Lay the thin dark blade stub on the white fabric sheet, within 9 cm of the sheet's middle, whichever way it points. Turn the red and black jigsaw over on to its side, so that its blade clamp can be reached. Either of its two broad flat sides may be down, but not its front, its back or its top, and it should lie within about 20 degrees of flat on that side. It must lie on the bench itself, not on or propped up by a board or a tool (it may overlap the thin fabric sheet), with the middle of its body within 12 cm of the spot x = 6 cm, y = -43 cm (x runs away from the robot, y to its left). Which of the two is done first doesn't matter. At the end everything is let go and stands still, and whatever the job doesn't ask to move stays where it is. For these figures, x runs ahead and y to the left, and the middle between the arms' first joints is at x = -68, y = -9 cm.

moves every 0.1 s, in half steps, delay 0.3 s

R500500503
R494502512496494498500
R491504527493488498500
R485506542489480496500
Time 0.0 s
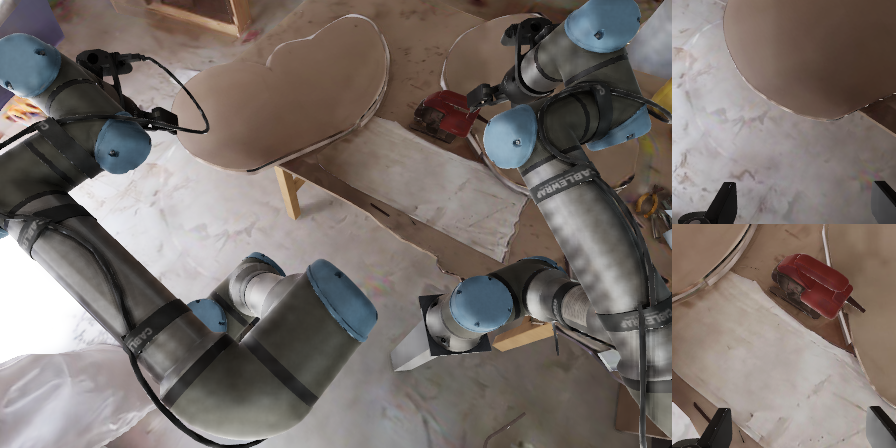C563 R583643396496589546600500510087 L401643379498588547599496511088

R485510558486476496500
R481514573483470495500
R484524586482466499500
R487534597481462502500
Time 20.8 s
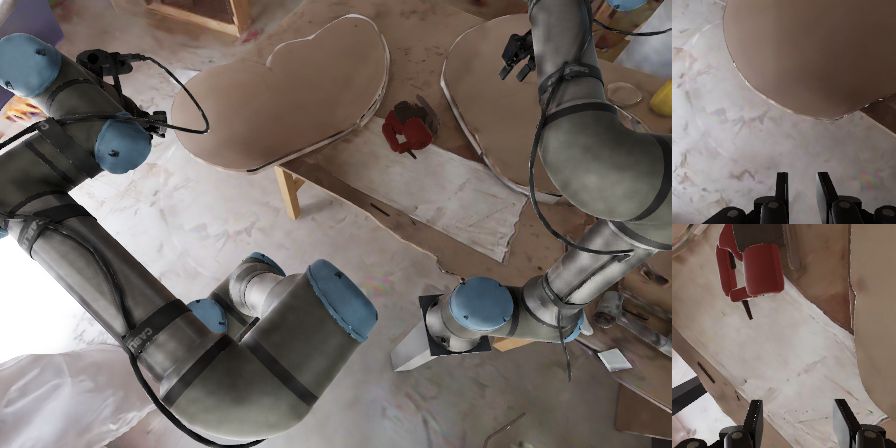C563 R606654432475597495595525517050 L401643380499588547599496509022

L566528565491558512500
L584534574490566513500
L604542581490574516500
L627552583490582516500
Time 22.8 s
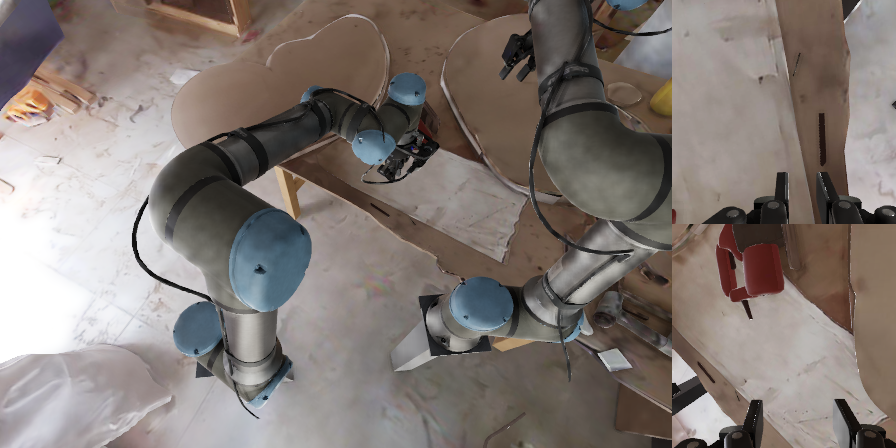C563 R606654432475597495595525517050 L544709389503600500428502431022

L520514484498510501500
L506504495
hold
hold
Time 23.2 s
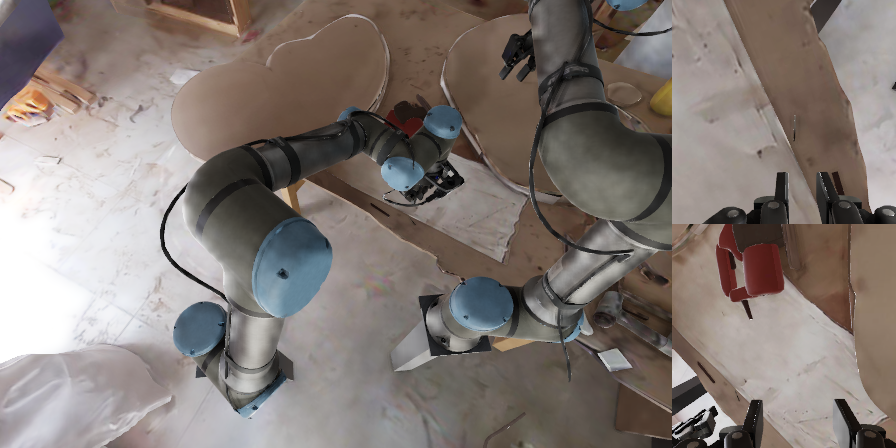C563 R606654432475597495595525517050 L554715381500600500418500443022

hold
L506530495
L518594481500504500500
L524648463500506500500
L519638460500506500500
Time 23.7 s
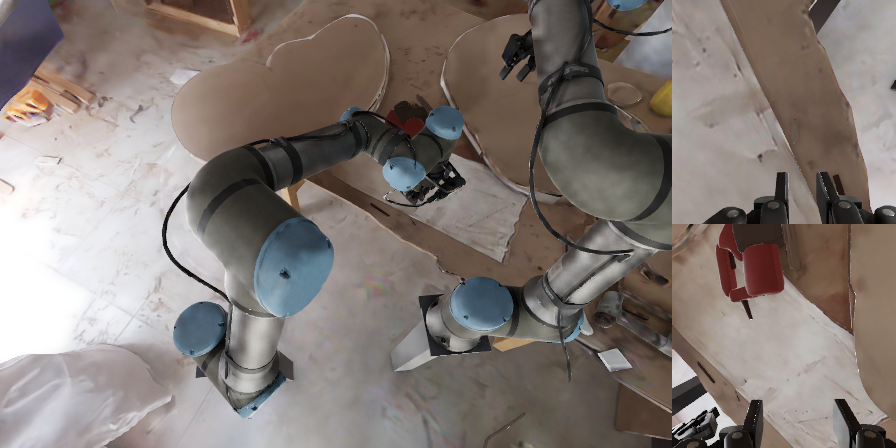C563 R606654432475597495595525517050 L555716380500600499417500444022

L509574475
L502522493
hold
hold
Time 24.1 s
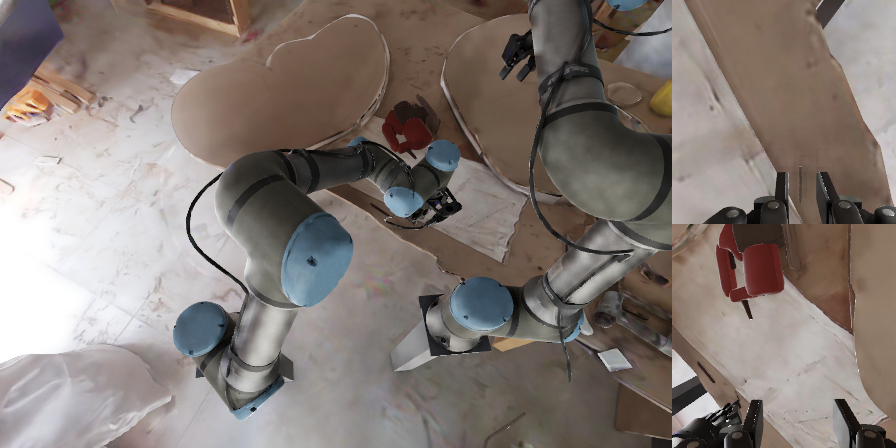C563 R606654432475597495595525517050 L558738375500600500415500447022

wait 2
L500502500500500500486
L500504500500500500486
L500504500500500500487
hold
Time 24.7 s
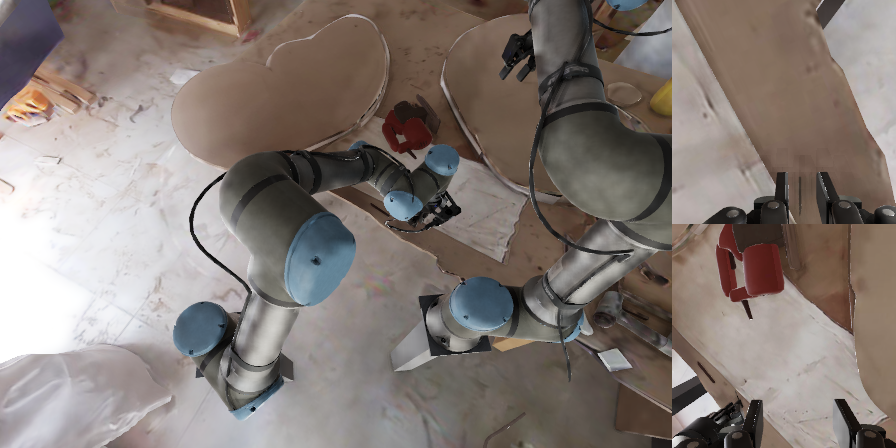C563 R606654432475597495595525517050 L558738375500600499415500447021

L500504500
L500506500
L500508500
L499504498
L499504498
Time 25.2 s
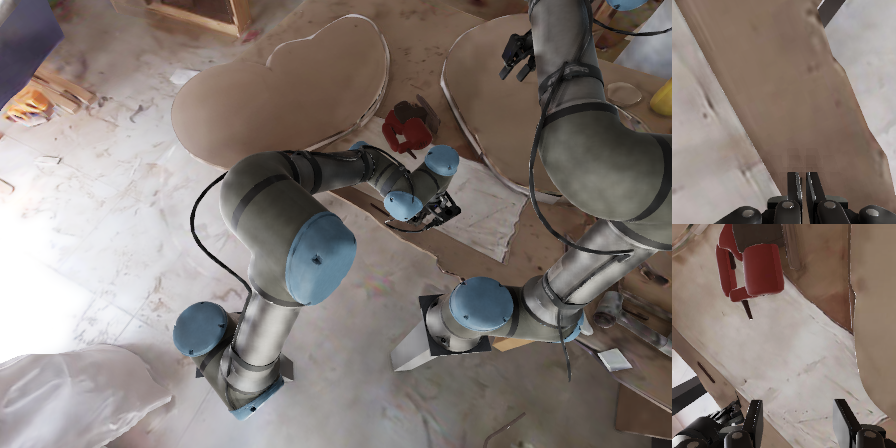C563 R606654432475597495595525517050 L558739375500600499415500447008

hold
hold
hold
L500502500
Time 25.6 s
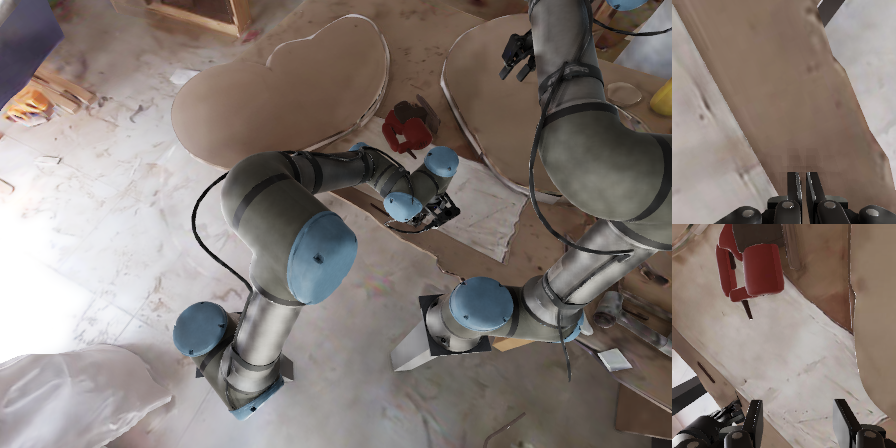C563 R606654432475597495595525517050 L558740375500600499415500447008

hold
L500504500
hold
hold
hold
L500502500
hold
hold
L500502500
hold
hold
L500502500
hold
L500504500
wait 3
L500502500
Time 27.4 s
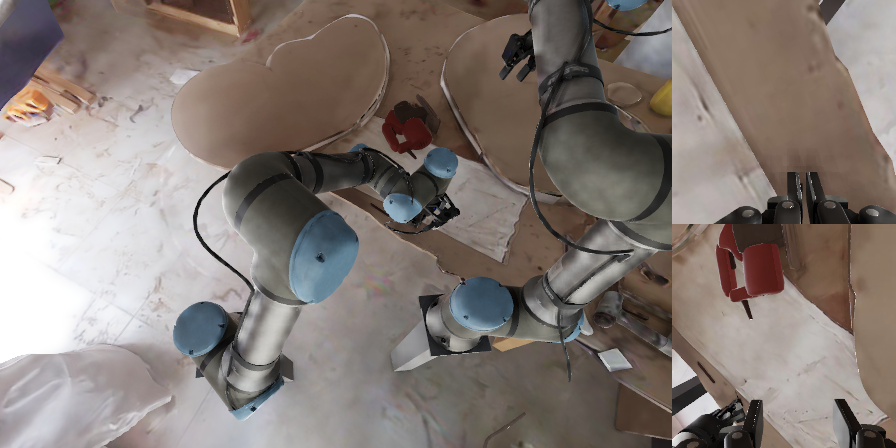C563 R606654432475597495595525517050 L558741375500600499415500447008

hold
hold
L500502500
hold
L500504500
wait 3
L500502500
hold
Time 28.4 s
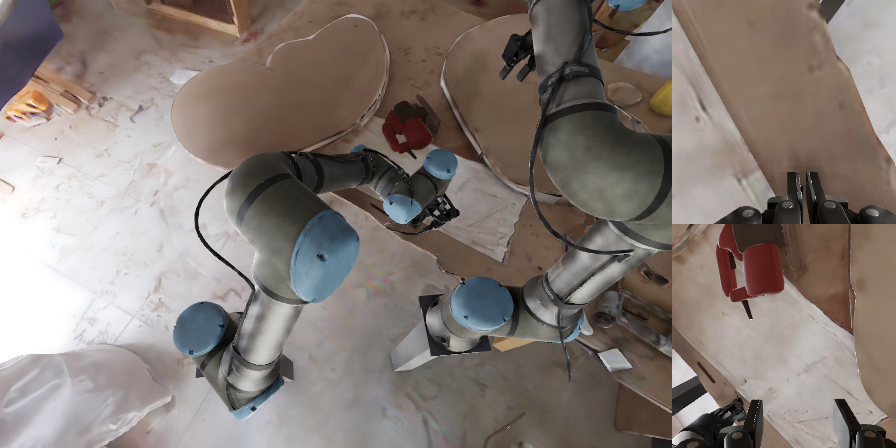C563 R606654432475597495595525517050 L558742375500600499415500447008

hold
L500502500
hold
hold
L500502500
hold
L500504500
L500500500
hold
L499498498
hold
L500498500500500500492
L500498500500500500492
L500498500500500500493
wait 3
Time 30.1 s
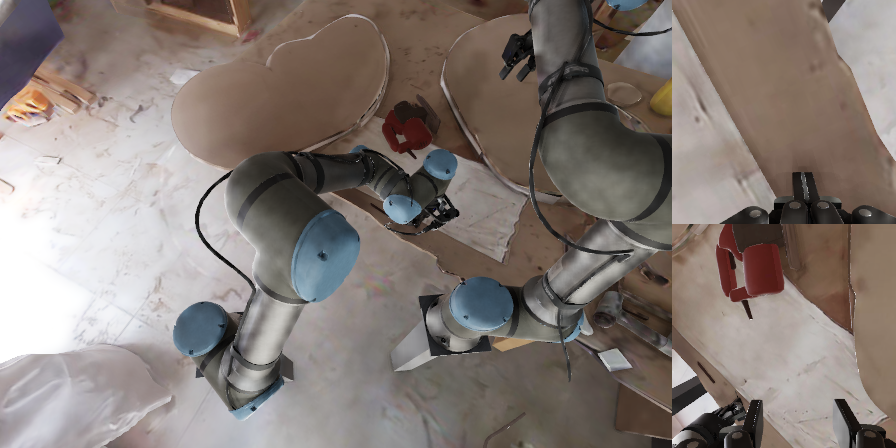C563 R606654432475597495595525517050 L558742375500600499415500447001

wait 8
L500498500
L500494500
L500480500
L500468500
L500474500
L500488500
hold
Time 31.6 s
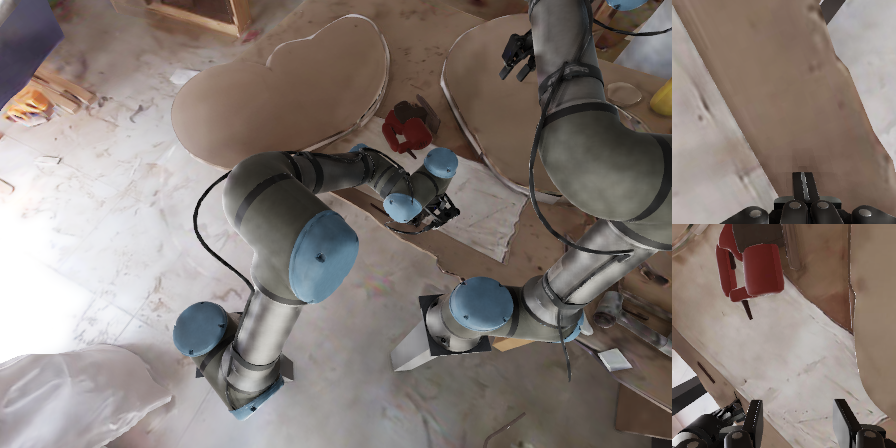C563 R606654432475597495595525517050 L558739375500600500415500447001

hold
L504502518
L518502565500492500499
L533506626500486500499
L538512671498480501499
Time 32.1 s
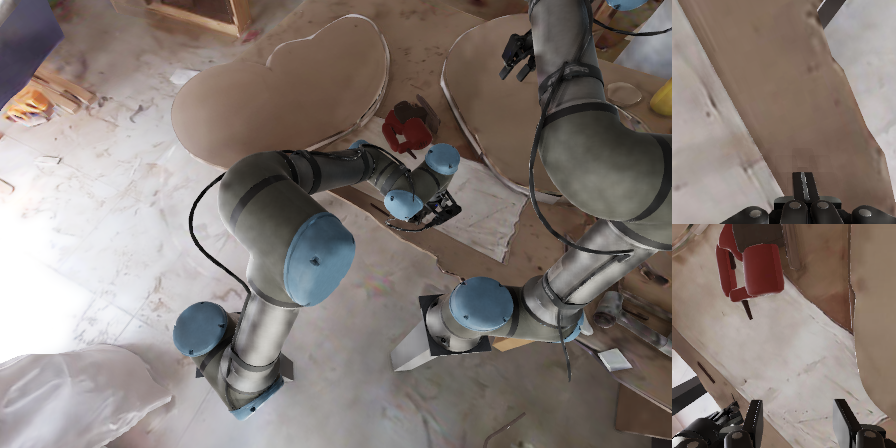C563 R606654432475597495595525517050 L558737375500600500415500447001

L530518680498480501500
L518520659498482501499
L506518607500488500499
L501512550
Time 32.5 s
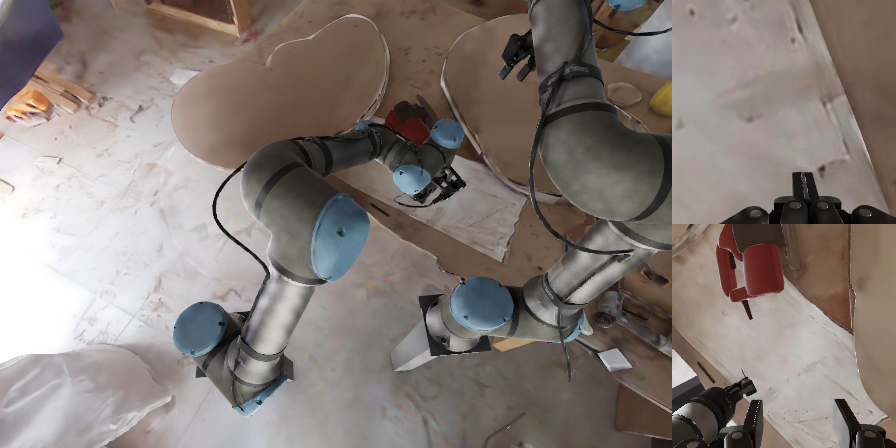C563 R606654432475597495595525517050 L565738402500600500421500439001

L499508511
L500506500
L499506498
L499508498
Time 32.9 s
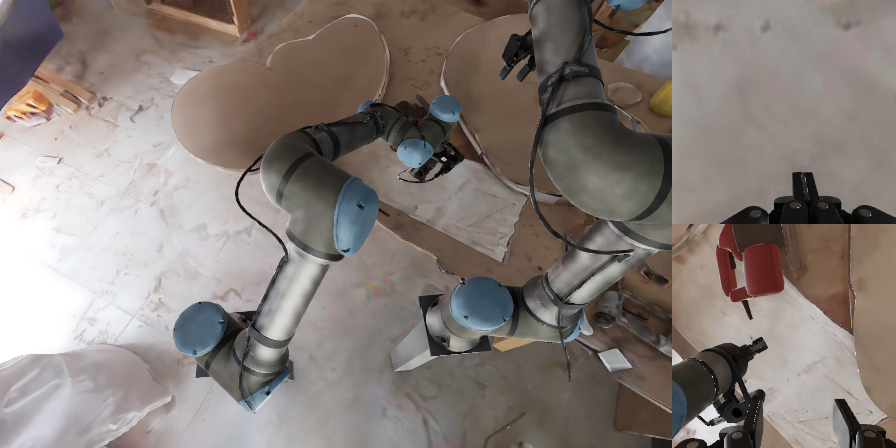C563 R606654432475597495595525517050 L566739415500600500424500435001

L499506498
L499504498
hold
hold
hold
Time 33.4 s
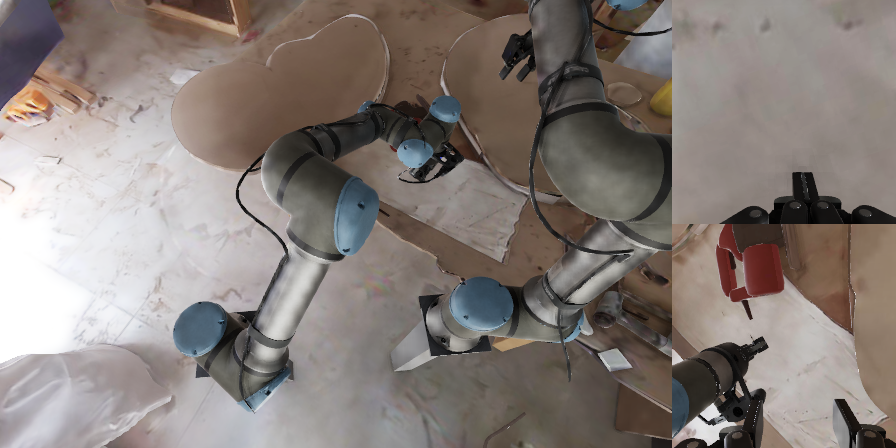C563 R606654432475597495595525517050 L566740415500600500424500435001

L500500500500500500522
L500500500500500500522
L500500500500500500522
L500500500500500500509
hold
